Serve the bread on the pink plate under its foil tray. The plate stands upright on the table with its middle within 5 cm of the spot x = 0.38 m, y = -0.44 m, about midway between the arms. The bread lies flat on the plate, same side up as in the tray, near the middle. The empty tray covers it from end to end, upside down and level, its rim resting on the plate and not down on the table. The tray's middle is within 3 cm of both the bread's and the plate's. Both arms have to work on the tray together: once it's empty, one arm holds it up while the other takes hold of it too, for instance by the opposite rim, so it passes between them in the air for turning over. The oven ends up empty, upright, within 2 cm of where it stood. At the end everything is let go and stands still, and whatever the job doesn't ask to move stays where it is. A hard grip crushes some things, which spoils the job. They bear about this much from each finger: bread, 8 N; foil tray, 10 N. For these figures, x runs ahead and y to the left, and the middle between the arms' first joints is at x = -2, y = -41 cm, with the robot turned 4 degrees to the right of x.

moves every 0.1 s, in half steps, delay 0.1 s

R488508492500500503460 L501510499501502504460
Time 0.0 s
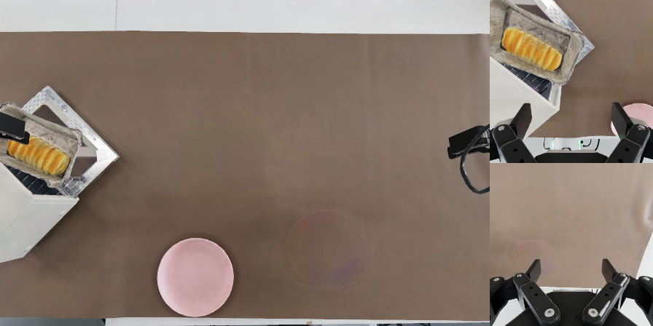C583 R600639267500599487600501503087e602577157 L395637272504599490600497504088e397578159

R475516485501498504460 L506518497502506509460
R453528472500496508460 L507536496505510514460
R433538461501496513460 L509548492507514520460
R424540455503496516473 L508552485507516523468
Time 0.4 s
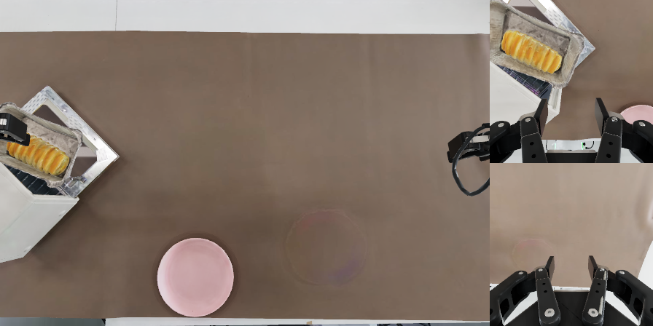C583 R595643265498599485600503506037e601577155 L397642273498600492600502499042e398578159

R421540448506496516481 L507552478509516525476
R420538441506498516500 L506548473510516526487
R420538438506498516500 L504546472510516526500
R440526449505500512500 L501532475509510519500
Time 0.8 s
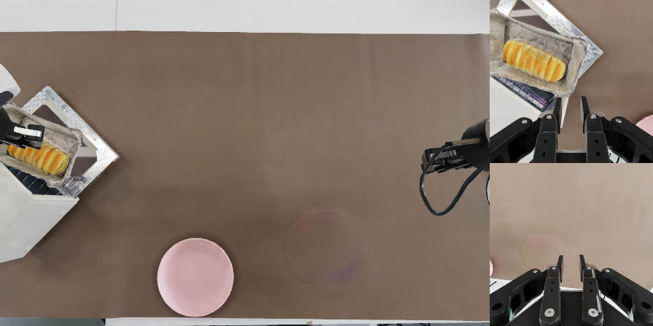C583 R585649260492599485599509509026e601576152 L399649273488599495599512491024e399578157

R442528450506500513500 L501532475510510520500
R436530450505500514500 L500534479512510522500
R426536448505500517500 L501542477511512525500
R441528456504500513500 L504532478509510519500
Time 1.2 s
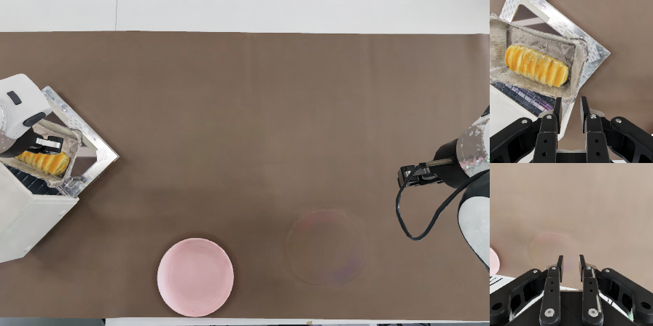C583 R576654254487598485598514511026e601575147 L400656272478598499597521485024e400577153

R440528454506500513500 L504534478509510519500
R436530453505500514500 L501534480512510522500
R426534448506500516500 L501540480511512525500
R444526456506500513500 L501530480510510520500
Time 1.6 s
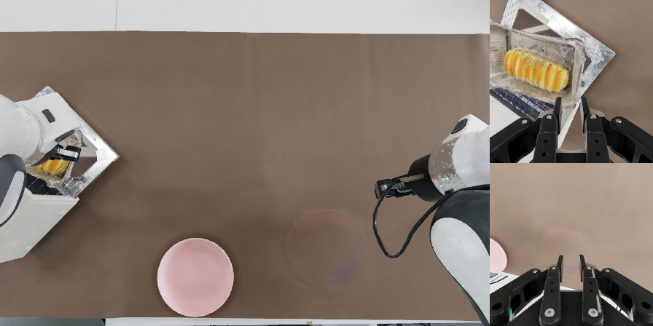C583 R565661248482597484597520513026e600575143 L402663270469595504593532479024e401576151

R443526455506500513500 L504532480510510518500
R439528453505500514500 L501532483512512519500
R429532448505498517500 L500536482513514523500
R444524459505498514500 L500526482510510518500
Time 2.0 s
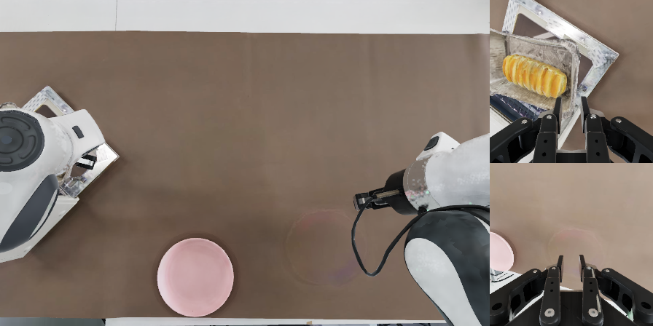C583 R558666244478596484596525514026e600575140 L403669270462592509588539475024e402576151

R444526456506498513500 L498528483509508516500
R441526456505498514500 L489526488509506513500
R430532450506496516500 L485530492509508513500
R447522459506496513500 L488522492509506510500
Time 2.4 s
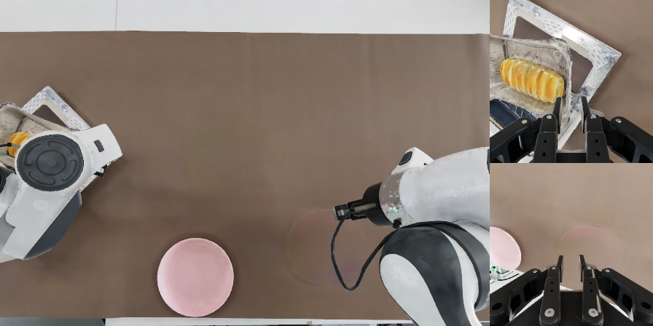C583 R547672238473595483594530515026e600575138 L403675268456589513584546472024e402576150

R446524458508496515500 L489518494507504507500
R441526456506496516500 L489512497507500505500
R433532453506494519500 L486510499507500505500
R450522459505496514500 L486506502506500503500
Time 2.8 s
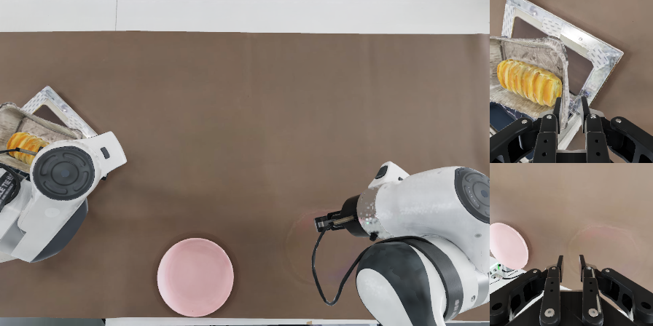C583 R539677233468593483592535517026e600575138 L403678268455588514583547471024e402576150

R448524461506496513500 L487502501506500503500
R443526460506496516500 L487500504506500503500
R433532455508494517500 L487498504506500503500
R448524463506494513500 L487498504506498503500
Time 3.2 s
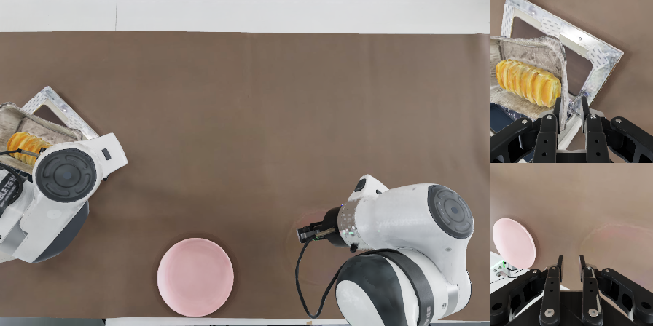C583 R530682226463591483590540519026e599575137 L403679268455588514583547471024e402576150

R448528463506496513500 L487498504
R442530463505496514500 L489498502
R431536460505494517500 L493498501
R448530469504496513500 L496498498
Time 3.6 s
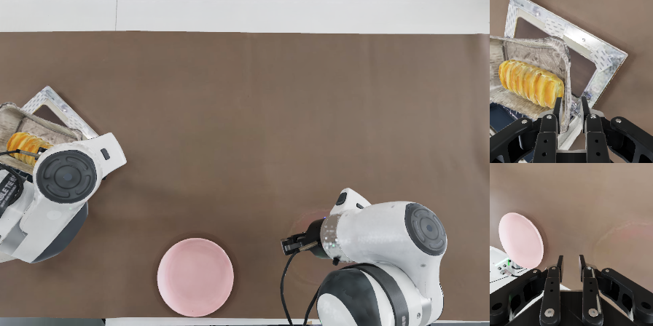C583 R521687220458589482587545521026e598575137 L402679268454587515583549472024e402576150

R445536472504496513500 L499496499
R439540471505496514500 L500496497
R428546468503494516500 L500496497
R445538474502494511500 L500496497
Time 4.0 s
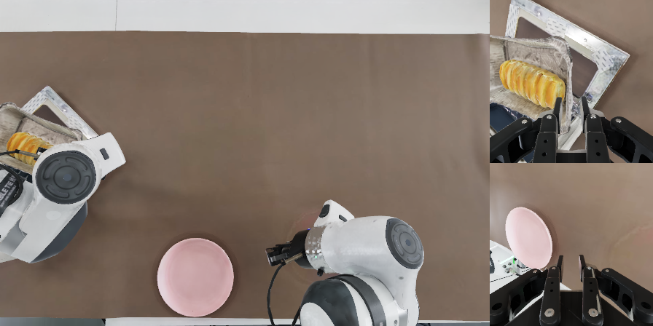C583 R514691215454587482584550523026e597575138 L401679268454587515583549473024e402576150

R446538476504496510500 L500496497
R450532480504496510500 L500496497
R451530482505496512500
R457528482504496510500
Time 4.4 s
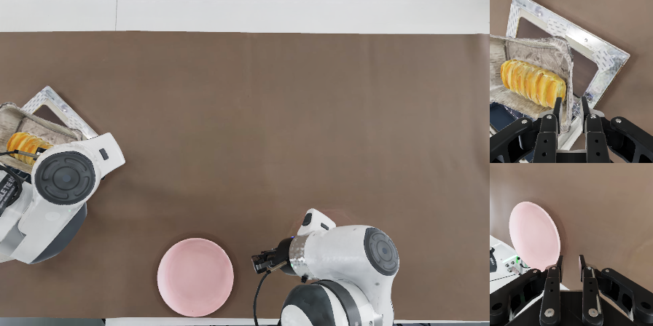C583 R506696211451585481581553525026e594575142 L401678268454587516583549473024e402576150

R464526487502498509500
R471520491504498507500
R475516493504498507500
R478514496504498507500
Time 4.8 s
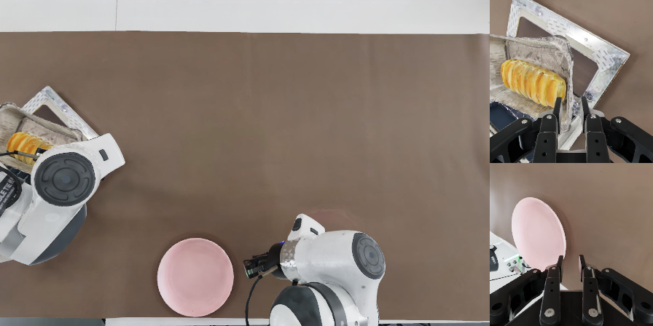C583 R502699209449584480579555526026e592576144 L401678268454587516583549473024e402576150

R478512496504500507500
R478514496503500506500
R478514496504500504500
R479512497504498504500
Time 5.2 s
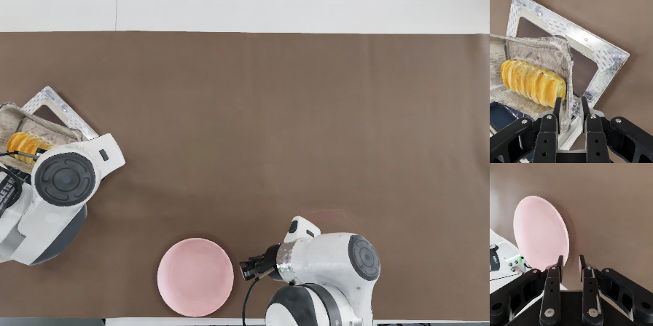C583 R500700207447583480578556526026e591576145 L401678268454587516583549473024e402576150

R484508501504500504500
R487506504
R490504507
R490504507
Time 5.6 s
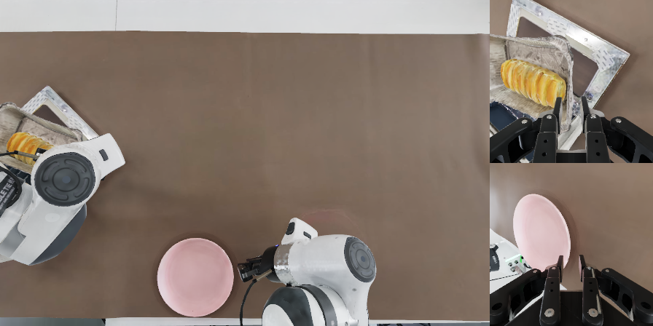C583 R499701207447582480578557526026e591576145 L401678268454587516583549473024e402576150

R491504505
R493504504
R494502503
R496500501
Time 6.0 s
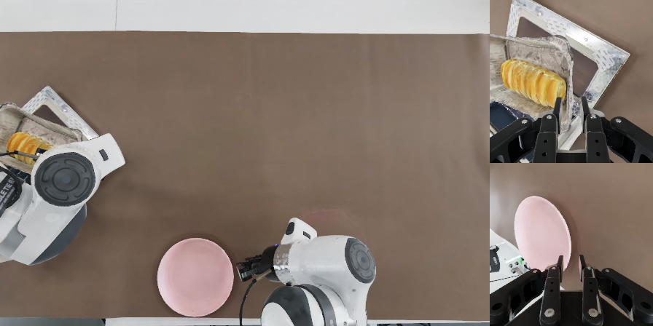C583 R498701207446582481578557527026e590576146 L401678268454587516583549473024e402576150

hold
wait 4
R494506500 L496512501
R489516497 L491522505
R478534493 L480542510
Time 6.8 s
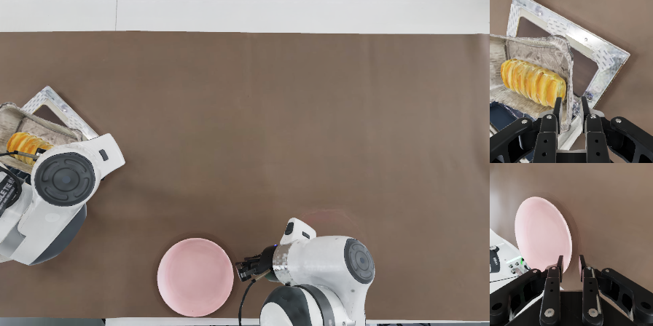C583 R498701207445582482577558527026e590576147 L401678268454587515583549473024e402576150

R468550491 L472560517
R461560489 L468576521
R458564489 L465584524
R464556492 L469578522
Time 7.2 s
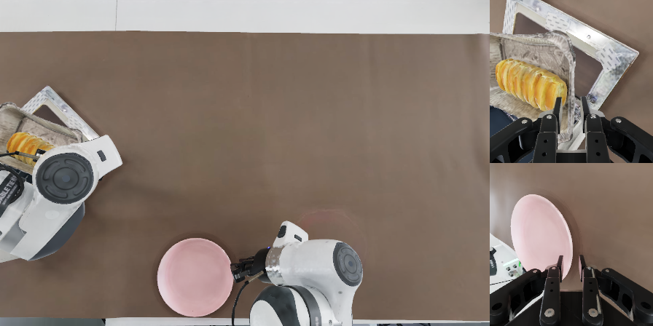C583 R493708205446582482577557527026e586578151 L396686268453587515582549472024e402577153

R470546497 L473568521
R479530500 L484548518
R484518503 L489534515
R490506504 L494520514
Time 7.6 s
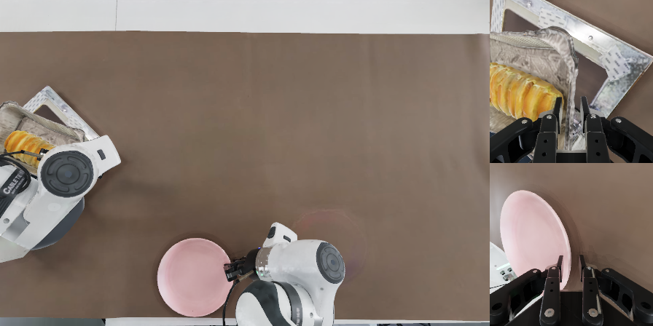C583 R490714204446582481578557527026e581580156 L393694270453587514583549472024e401578158

R494500503 L495514512
R497498503501500501474 L497512511503500500483
R497498503500498500474 L497512511503500500483
R499498501500498500476 L497512511503500500483
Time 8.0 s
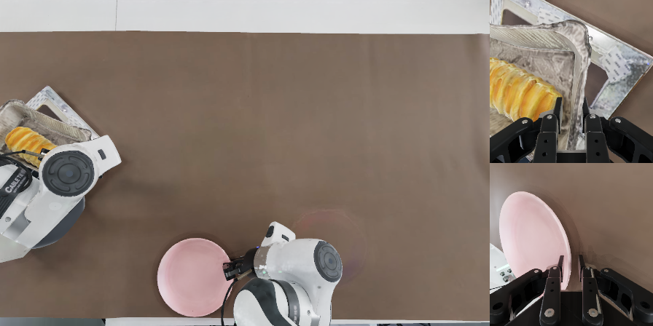C583 R489715204446582481577557527007e581580157 L393694270453587515582549472009e401578158

R499498501500500500493 L498512510
R500500500500500500495 L501514504
R500500500500500500495 L503512503
R500500500500500500495 L501512501
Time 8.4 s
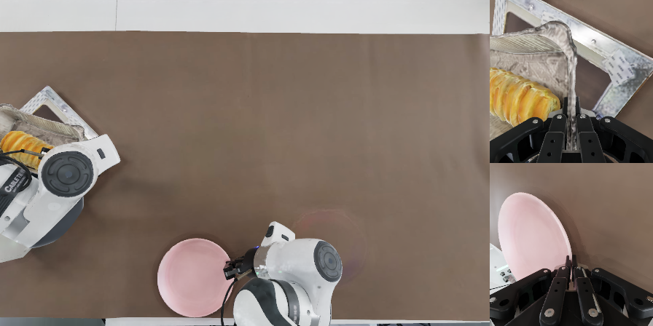C583 R489715204446582481577557527005e581580157 L392694271453587516582550472007e401578159

L501512501
L501512501
L500510500
L500510500
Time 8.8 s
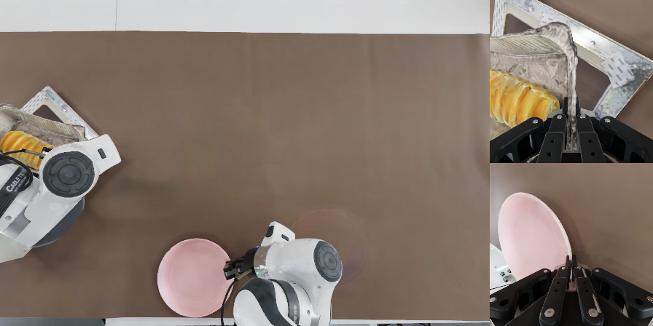C583 R489715204446582481577557527005e581580157 L393694271453587516582550472007e401578159

L500508500
L500508500
R499492501 L500504500
R499486501 L500500500
R501470501 L504490499
R503456500 L510480499
R519452509499504499495 L530476500
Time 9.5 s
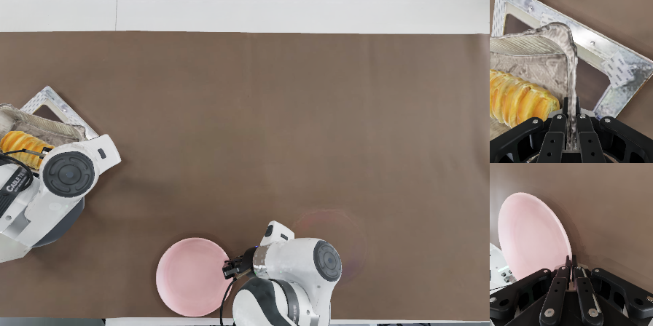C583 R488713205445582482577558528005e581580156 L393694272453587516582550472007e401578159

R537448517499508499495 L550470501
R562456533497514497495 L575470500
R583466544496518498495 L591468499
R578476529494516497495 L577470498
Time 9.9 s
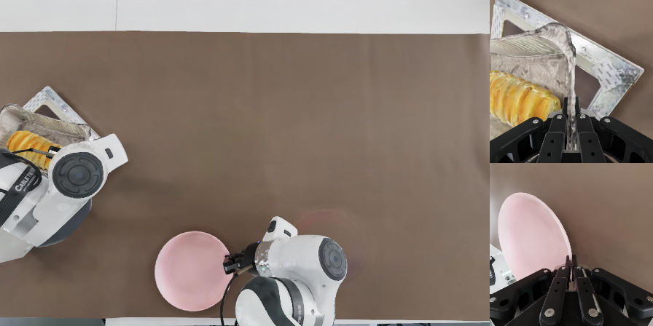C583 R492709213444582487578558523005e583579155 L401693272453586518582550472007e402579160

R578480527494516497495 L581474497496494498500
R575482524494516497495 L587476497494492497500
R570482521496514498495 L584478497494490497500
R572480524494516500495 L594480499494488497500
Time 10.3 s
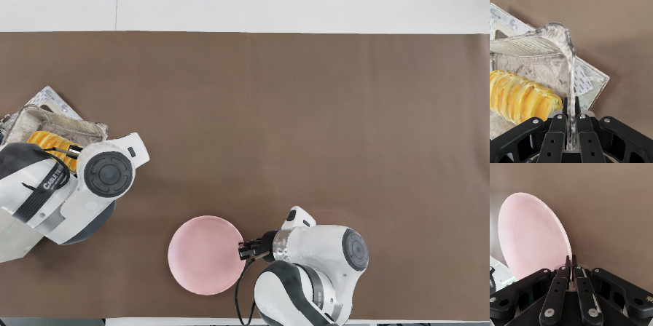C583 R500709219444582490580557518005e586579155 L410693273453586518582550473007e405580162

R574480525494516500495 L599482499494486497500
R571478525494516500495 L599482499494484497500
R572478526494516500495 L605482500494484497500
R572478526496516501495 L606482501494484497500
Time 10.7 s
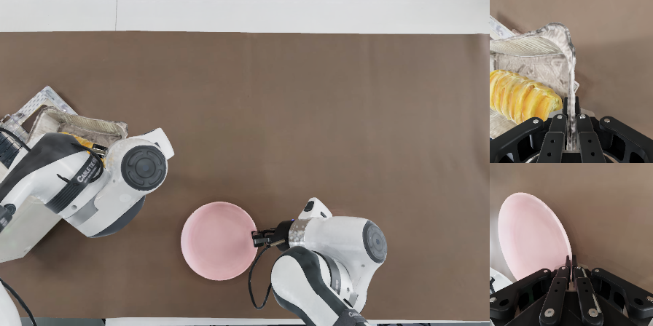C583 R509709227443582495582557510005e588578155 L425694274452586515584550479007e409583168

R570478523496516501495 L602482500493484498500
R570480521496516501495 L605480500493484498500
R566482519496514501495 L606480498492482497500
R560482516496514501495 L603480498493484495500
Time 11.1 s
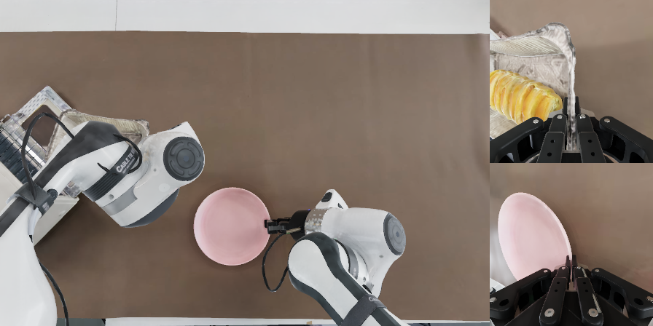C583 R517709234443582500582557504005e589578156 L439695276451586512585551485007e414587175

R549490507496510501495 L605478497493484495500
R538496498496508501495 L608478497492484497500
R530502492496504501496 L602478494492484497500
R522504488 L605484494492484497500
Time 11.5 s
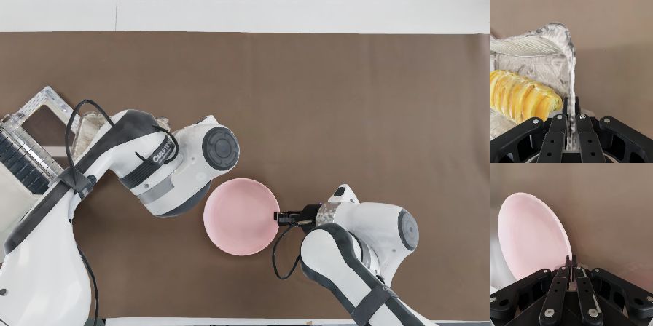C583 R521710236444583502583556501005e590578156 L452696277450586510586551491007e419593181

R518508487 L608492494490484495500
R515508489 L598492492490486495500
R513506491 L591508491490490495500
R512504492 L583520490490492495500
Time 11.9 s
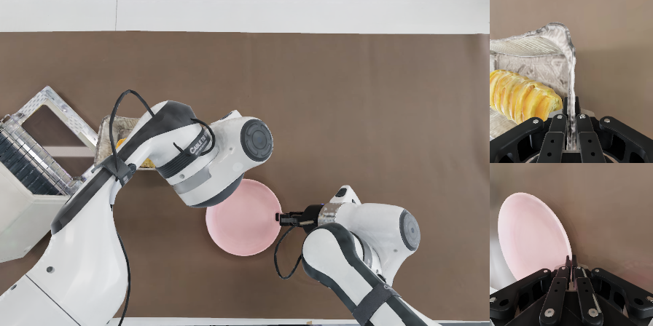C583 R522711236444583501583556500005e590578156 L463700278449586508586551495007e425599186

R512502492 L573526488490494495500
R510500493 L552508486490494495500
R510498493 L543504485492496497500
R507496493 L535496485492496497500
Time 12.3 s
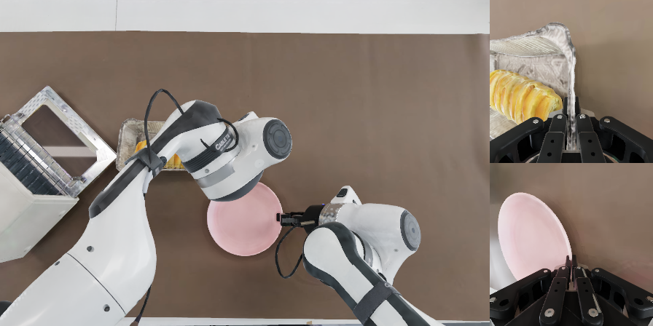C583 R523712235444583501583556500005e590578157 L471709279450586506586550496007e430607191

R503494494 L532492485492498497500
R500494494 L532490485493498498500
R499494496 L530488486494498497500
R499494496 L529488487494498497500
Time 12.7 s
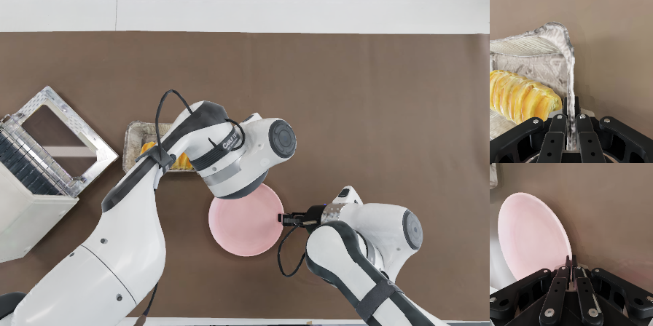C583 R523712235443582500582557499005e590578157 L472712279450586505586550497007e431609192

R500494497 L526488487493500495500
R500494497 L526492487493500495500
R500494497 L527496489493500495500
R500494497 L529500487492500497500
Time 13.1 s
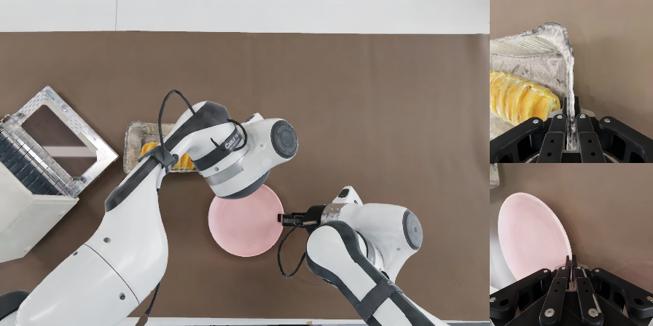C583 R523712235443582500582557499005e590578157 L473712278450586505586550497007e432610192

R500496497 L527502489492502497500
L526500490492502497500
L525498489493502495500
L525498489493502495500
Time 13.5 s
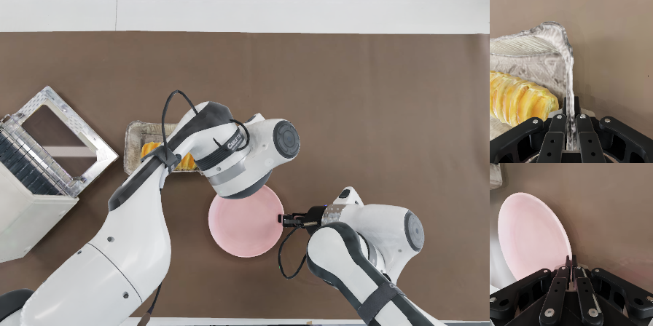C583 R523711235443582501582557500005e591578156 L473713278449586505586551498007e432610192

L525498489493502495500
L525498489493502495500
L523498490493502495500
L523498490493502495500
L523498490493502495500
L523498490493502495500
L523498490493502495500
L523498490493502495500
L523498490493502495500
L523498490493502495500
R499504501 L523496490493502495504
R499506501 L523496490493502495500
R499512501 L523496490493502495509
R499518501 L522492491493502495505
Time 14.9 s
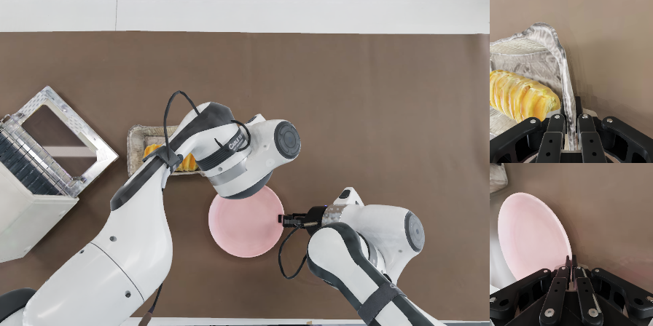C583 R523711235443582501582557499005e591578156 L475714278449586505586551497013e433611193

R500520500 L517484492493502495505
R501524501 L509480492494502497506
R501526504 L500482492496500498506
R500524506 L495486491497500500506
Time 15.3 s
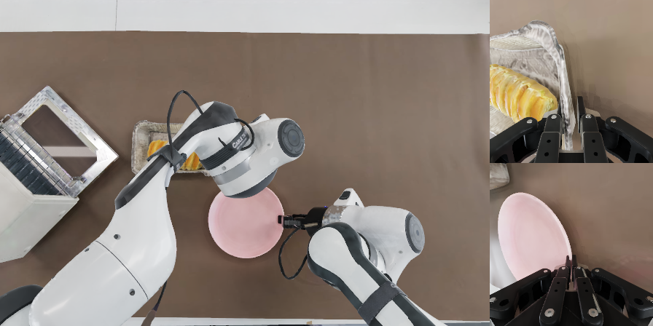C583 R523712234442582501582558499005e591578156 L478713278451587504587549495022e434612193

R500522506 L490490492
R500520508501500499521 L490492495
R500518508501500499521 L490494495
R500518508500500497521 L492494497
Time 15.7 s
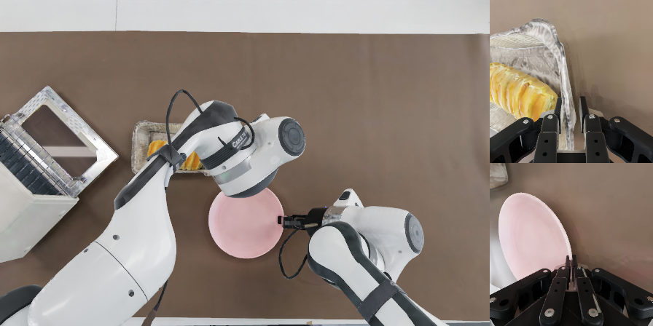C583 R523712234442581501581558499018e590578157 L477713277451587503587549495022e434612193

R501518507500500497508 L494496497
R500514508 L494498497
R498510510 L496502496
R497504508 L496502496
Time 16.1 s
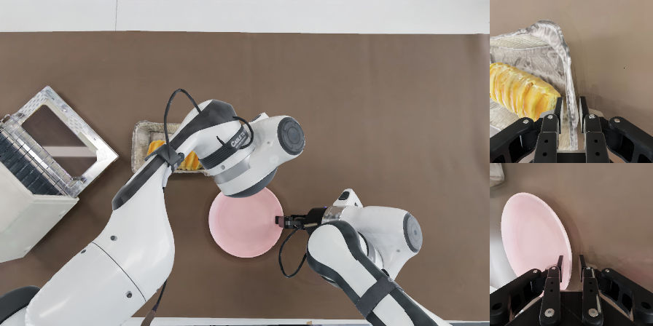C583 R523714234443582501582557499026e590579158 L477712277451587503587549495022e433611193

R497500506 L499502496
hold
hold
hold
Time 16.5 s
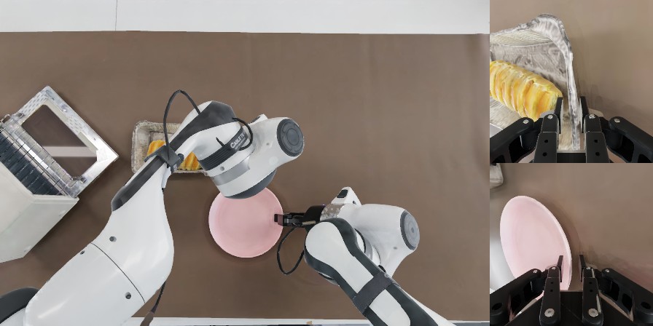C583 R523715235443582501582557499026e589579159 L476712277451587502587549495022e433611192

L503502503
L503502503
L503502503
L503502503
L501502501
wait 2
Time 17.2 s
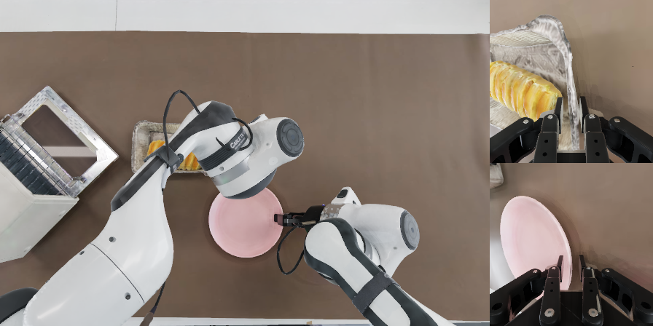C583 R523715235443582501582557499026e589579159 L476712277451587503587549495022e433611192

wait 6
R507488499 L506496500
R514480498 L510490502
R530458497 L523470501
R545438497 L533452500
R556418490498500504500 L533440500497506500500
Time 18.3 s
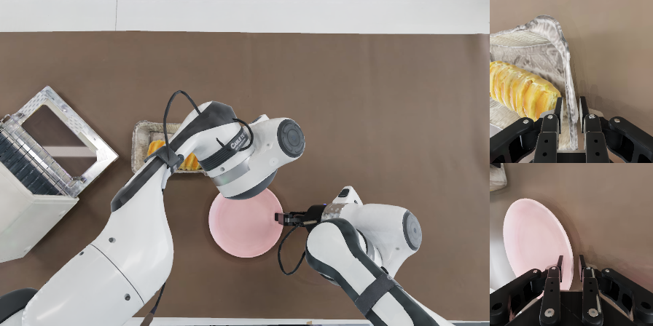C583 R524712236443582502582557500026e591578156 L478710277452588503588548495022e433610192

R559404482497502508500 L528438499494512500500
R553412479495502510500 L520448498494516500500
R552412474495504512500 L507458499490522498500
R550414471494504514500 L497466500487528498500
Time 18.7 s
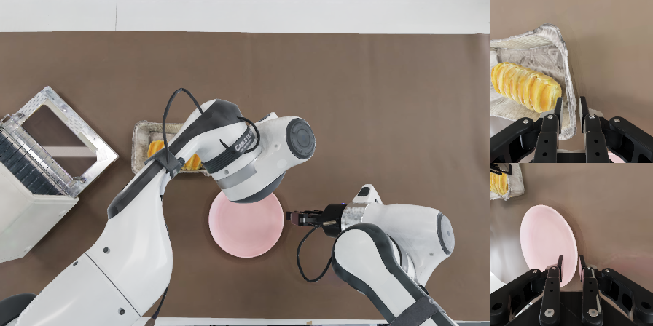C583 R530699237438579504579562500026e597576146 L482702277454589506588546489022e433608190

R548414473495506515500 L490472498486532496500
R551410473495506515500 L486476496488534495500
R551406473496506517500 L486476496488536492500
R550408471495506515500 L485476495488536492500
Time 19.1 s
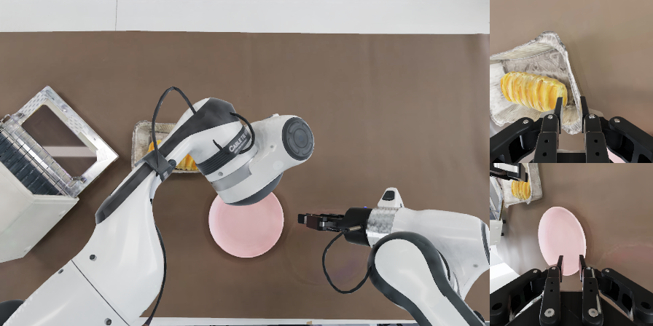C583 R536684236430571507571570498026e603575134 L482698278458590508586542471022e430604188

R550406471496506517500 L483478493488536492540
R550408471495506515500 L482482495489538494540
R550410471495504515500 L482486495489538494540
R550410471495504515500 L481492493489538494540
